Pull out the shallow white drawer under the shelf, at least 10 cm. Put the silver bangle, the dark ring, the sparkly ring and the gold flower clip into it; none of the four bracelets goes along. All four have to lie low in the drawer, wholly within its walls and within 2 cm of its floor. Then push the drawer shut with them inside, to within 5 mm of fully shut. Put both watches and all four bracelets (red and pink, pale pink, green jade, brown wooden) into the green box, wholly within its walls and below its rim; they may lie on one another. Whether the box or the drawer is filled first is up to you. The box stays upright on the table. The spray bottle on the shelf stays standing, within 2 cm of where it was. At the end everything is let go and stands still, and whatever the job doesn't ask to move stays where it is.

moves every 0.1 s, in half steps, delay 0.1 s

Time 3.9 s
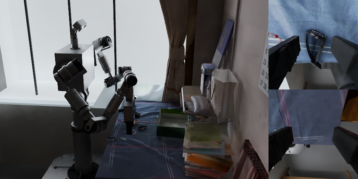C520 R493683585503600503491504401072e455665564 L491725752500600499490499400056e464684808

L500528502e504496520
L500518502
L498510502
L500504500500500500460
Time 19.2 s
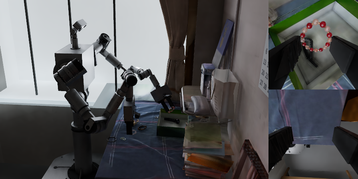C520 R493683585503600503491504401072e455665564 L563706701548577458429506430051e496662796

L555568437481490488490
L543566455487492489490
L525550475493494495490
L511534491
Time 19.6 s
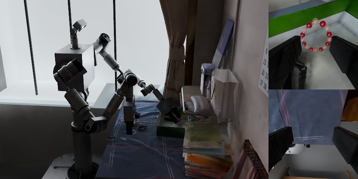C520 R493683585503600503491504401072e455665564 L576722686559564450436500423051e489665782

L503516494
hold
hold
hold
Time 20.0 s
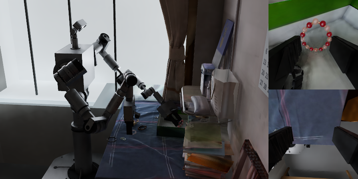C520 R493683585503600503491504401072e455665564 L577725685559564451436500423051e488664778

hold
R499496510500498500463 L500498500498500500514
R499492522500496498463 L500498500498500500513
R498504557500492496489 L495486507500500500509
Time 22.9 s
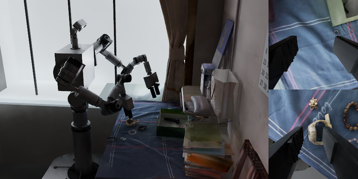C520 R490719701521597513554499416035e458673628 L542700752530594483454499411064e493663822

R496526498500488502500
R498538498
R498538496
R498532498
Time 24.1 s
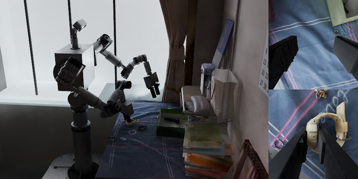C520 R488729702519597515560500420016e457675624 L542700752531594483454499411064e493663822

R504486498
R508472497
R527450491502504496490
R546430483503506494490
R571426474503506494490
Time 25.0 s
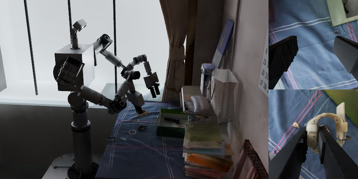C520 R509708693527595517554499416016e469667620 L542700752531594483454499411064e493663822

R614476455505510489490e512490484
R612492455507512491490
R612508455505512491490
R610524455505512491490
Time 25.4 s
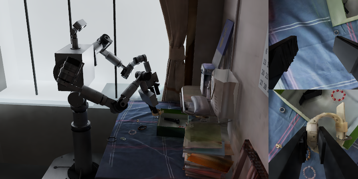C520 R536703683537591519547499412016e473664615 L542700752531594483454499411064e493663822

R606538460505512491490e500500498
R596560463503510492490e493504511
R583576472503508494490
R556572483502506498490
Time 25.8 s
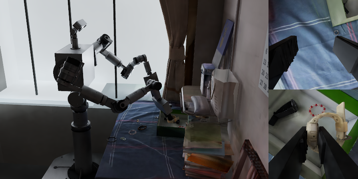C520 R560713674546587518539499408016e474663614 L542700752531594483454499411064e493663822

R533568486500504500490
R518546496
R508530501
R502514502
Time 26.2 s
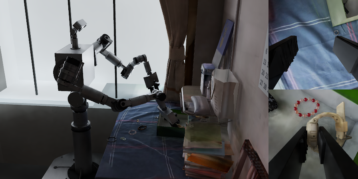C520 R567725671547587517537499407016e474662616 L542700752531594483454499411064e493663822

Re493504507
Re493504507
hold
hold
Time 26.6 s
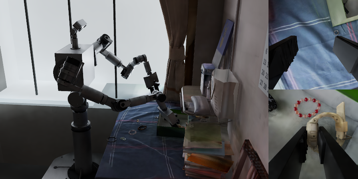C520 R568726672547587518537499407016e474662618 L542700752531594483454499411064e493663822

hold
R500500500500500500514
R500500500500500500513
R498486498500500500507
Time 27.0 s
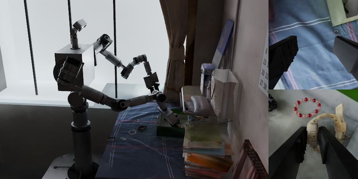C520 R568726672547587518537499407025e474662618 L542700752531594483454499411064e493663822

R494472499
R476446503498498502500
R460422505497494506500
R433420514493488511539
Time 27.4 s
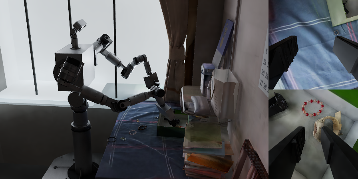C520 R562718673544588518539499408029e473662617 L542700752531594483454499411064e493663822

R412426520492484515539e496498521
R397448528490480517514e490502531
R387472531488480519500
R387504529488480519500
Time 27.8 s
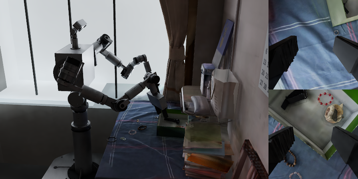C520 R543704676531594515550497413068e473662620 L542700752531594483454499411064e493663822

R387526529488478521500
R398556526490480519500
R412578520490484515500
R441578511493490511500
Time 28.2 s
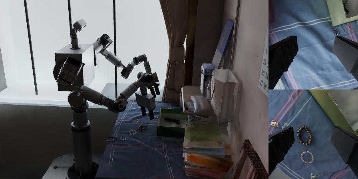C520 R522710682517598511561499421068e469665624 L542700752531594483454499411064e493663822

R467572508497494506500
R482552504
R494532499
R498514498
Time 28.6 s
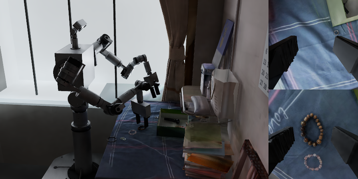C520 R513726683510599508566499424068e463671624 L542700752531594483454499411064e493663822

R500504500
hold
hold
hold
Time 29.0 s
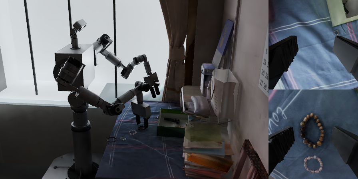C520 R513727683510599508566500424068e462671624 L542700752531594483454499411064e493663822

hold
R498504500500498500500
R496506500500494500500
R496512500
R498516500500498500500
R498514500
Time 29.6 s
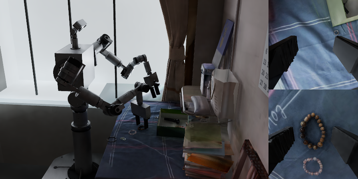C520 R513729683510599508568499426068e462672624 L542700752531594483454499411064e493663822

R500512498
R500508498
R500506500
R500504500e509496495
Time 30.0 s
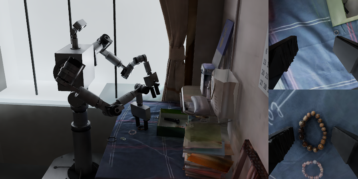C520 R513731683510599508568499427068e461672624 L542700752531594483454499411064e493663822

R500504500e509496493
R502504498
hold
R500504500
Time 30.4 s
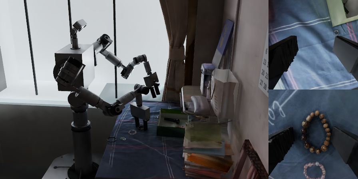C520 R512732684510599509569500427068e462672623 L542700752531594483454499411064e493663822

R500504500
R500504500
R500504500
R500504500
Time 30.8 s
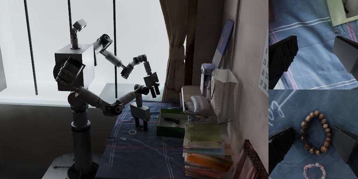C520 R512732684510599509568500427068e462672623 L542700752531594483454499411064e493663822

R500500500
R500500500
R500500500
R498498498
R498498498
hold
R500500500500500500460
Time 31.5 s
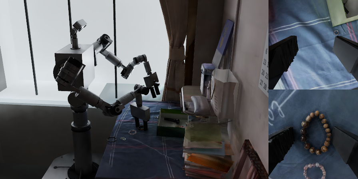C520 R512732684510599509568500427068e462672623 L542700752531594483454499411064e493663822

R500500500500500500460
R500500500500500500460
R500500500500500500460
R500500500500500500460
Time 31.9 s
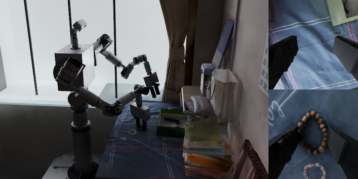C520 R512732684510599509568500427051e462672623 L542700752531594483454499411064e493663822

hold
R506484499502502500490
R510470499502504498490
R534440500507510493490
R556414500513516490490
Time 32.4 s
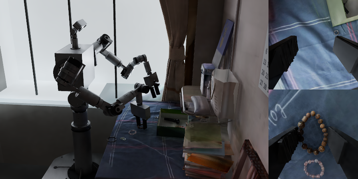C520 R514728684511599510567500425051e463671623 L542700752531594483454499411064e493663822

R580406499517522486490
R595404499518528484490
R607420502522534483490
R613436503524538483490
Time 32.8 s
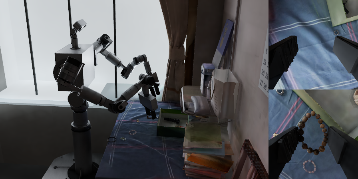C520 R532708684524595520552505414051e469665621 L542700752531594483454499411064e493663822

R603472504522538485490
R593506507523536487490
R574552512519534490490
R556588514515532492490
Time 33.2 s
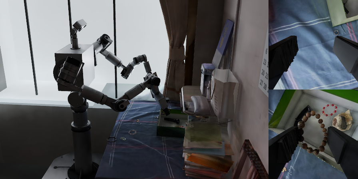C520 R555704685542587526526516405051e472663622 L542700752531594483454499411064e493663822

R534594512510520497490
R513592509504510500490
R509564507502506500490
R502540504
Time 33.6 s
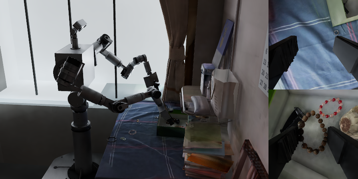C520 R562721687549583526513522403051e469665625 L542700752531594483454499411064e493663822

R500518502
hold
hold
hold
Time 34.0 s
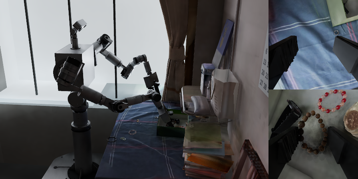C520 R562727687549584525512522403051e468665626 L542700752531594483454499411064e493663822

R500500500500500500514
R500500500500500500513
R498484496500500500508
R493468495
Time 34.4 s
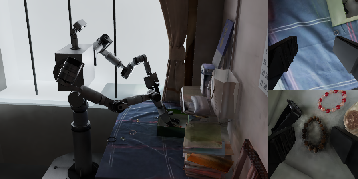C520 R562726687548584525512522403064e468665625 L542700752531594483454499411064e493663822

R474440485500510502475
R455414477498518502476
R433412463496526504500
R418414453497532506500
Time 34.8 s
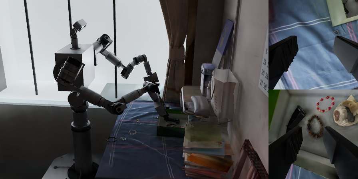C520 R553712684548585520502522402038e466668624 L542700752531594483454499411064e493663822

R405430448495536507500
R401446445495542509500
R393464444495544509500e486512500
R389480442495544509500e483514496
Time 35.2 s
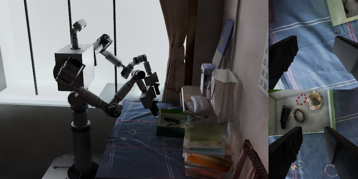C520 R535699672546589504475517405039e462671624 L542700752531594483454499411064e493663822

R390500438493544511500
R391514442493544511500
R393534444495542509500
R395550446495540509500e455536475
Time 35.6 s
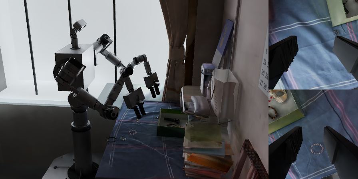C520 R508699658536592483439509421039e455676624 L542700752531594483454499411064e493663822

R402572449495538511500e450536464
R412586454495534509500
R434588465495524509500
R455584477497514506500
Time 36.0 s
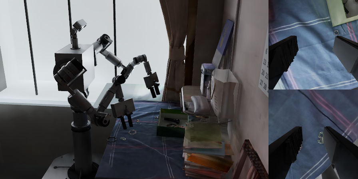C520 R488715648524593472419503441039e443684618 L542700752531594483454499411064e493663822

R479558488500508502500e478512470
R489536495e501504474
R498516496
R500504498
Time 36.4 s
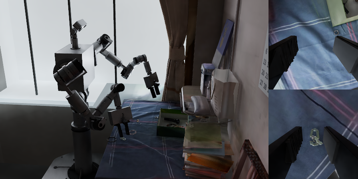C520 R484726646521593471417501445039e437687614 L542700752531594483454499411064e493663822

hold
hold
R500504496498504500500
R501508494498506500500
R502512496
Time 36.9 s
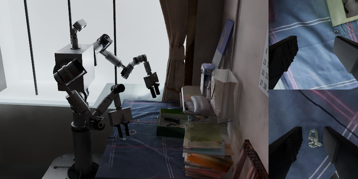C520 R483727645520593470416501446039e437687613 L542700752531594483454499411064e493663822

R502516498500504500500e513498488
R500514498e517496486
R502510498
R500508500
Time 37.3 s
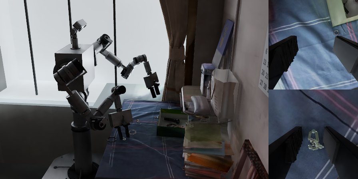C520 R484730645519593469415501448039e438687611 L542700752531594483454499411064e493663822

R500506500
R500504500
R500504500e515496490
R500500500
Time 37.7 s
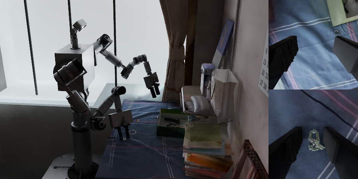C520 R484730645519593469414501449039e438687611 L542700752531594483454499411064e493663822

R500500500
R498502500
R498498500
R498496500
R500496498
hold
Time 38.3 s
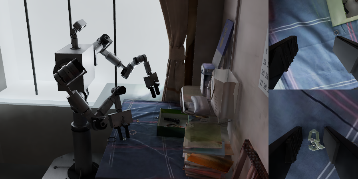C520 R484730645519593469414501449039e440687610 L542700752531594483454499411064e493663822

R500500500500502500462
R500500500500502500462
R500500500500500500486
R500500500500500500487
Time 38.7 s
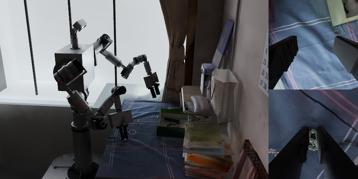C520 R484730645519593469414501449015e440686610 L542700752531594483454499411064e493663822

R500500500500500500487
hold
R504486502502498500490
R509472505502494500490
R542454519504484496490
R574440532505474493492
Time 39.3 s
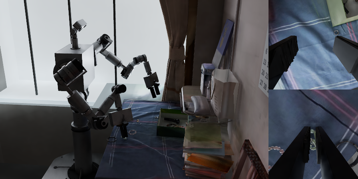C520 R485726646520593471416501445010e443685610 L542700752531594483454499411064e493663822

R599442537507466491492
R613446539507462491492e578456495
R615450537505464493492e576452495
R619456537506464495500
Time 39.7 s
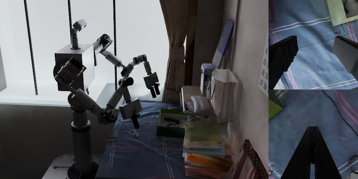C520 R504716653530593481431508428000e456679611 L542700752531594483454499411064e493663822

R621458538506462495500
R619462537504460496500
R500500500500500500500
R500500500500500500500
